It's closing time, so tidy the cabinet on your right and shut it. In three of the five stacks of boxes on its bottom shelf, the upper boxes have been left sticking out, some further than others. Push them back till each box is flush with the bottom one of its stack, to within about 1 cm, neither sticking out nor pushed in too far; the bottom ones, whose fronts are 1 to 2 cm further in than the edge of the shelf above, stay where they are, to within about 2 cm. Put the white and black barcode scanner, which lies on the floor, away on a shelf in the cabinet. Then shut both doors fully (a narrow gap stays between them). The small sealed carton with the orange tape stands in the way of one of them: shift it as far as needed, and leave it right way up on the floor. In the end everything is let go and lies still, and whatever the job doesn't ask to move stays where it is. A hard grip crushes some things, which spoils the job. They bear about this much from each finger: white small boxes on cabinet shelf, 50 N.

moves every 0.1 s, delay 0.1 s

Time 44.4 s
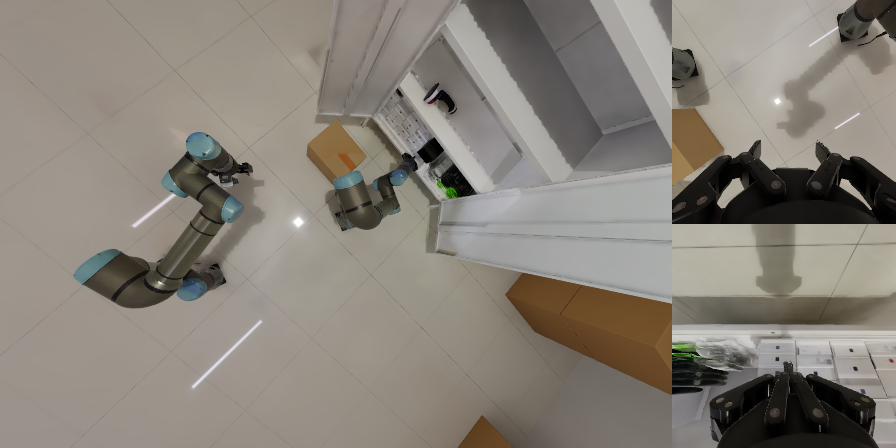C601 R674761350563552558432500573000 L434729303500600500401500484088

R512502489502500498500
R512500497
R511499505
R512498512
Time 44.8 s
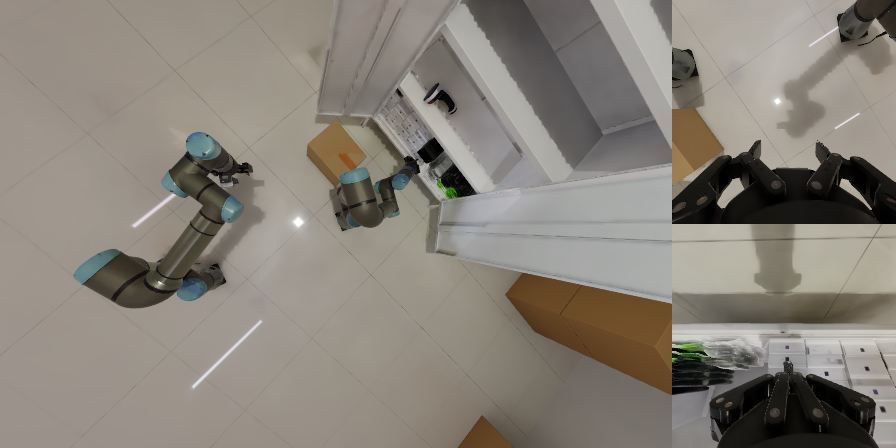C601 R679762348564550559432500574000 L434729303500600500401500484088

R512498511
R509498508
R508498508
R509497509
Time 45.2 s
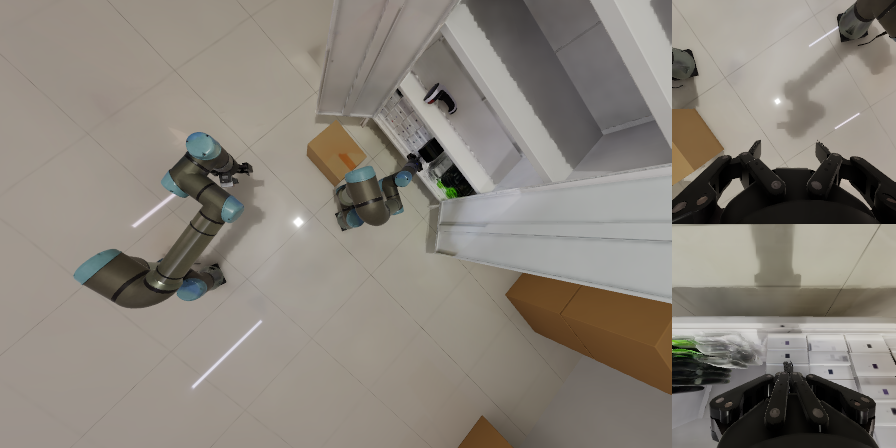C601 R682761351563550559432500573000 L434729303500600500401500484088

R512497511
R512497511
R508498508
R505498505
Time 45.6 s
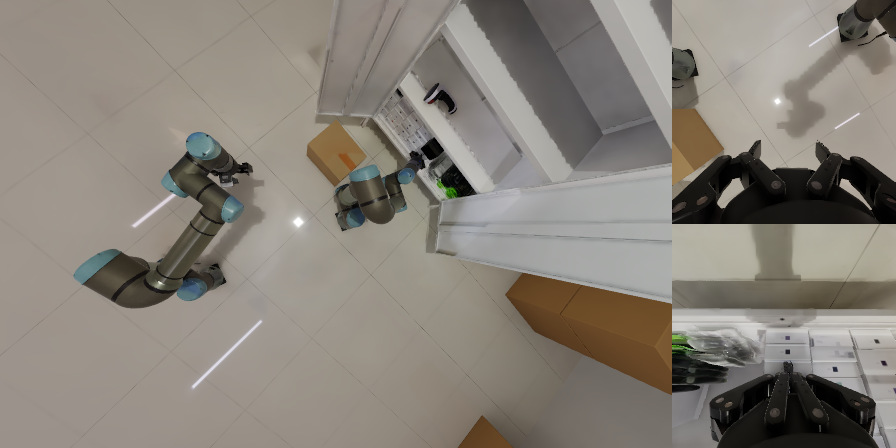C601 R686761355563550559432500573000 L434729303500600500401500484088

R503499502
R500503499
R496506496
R491503492498500501500
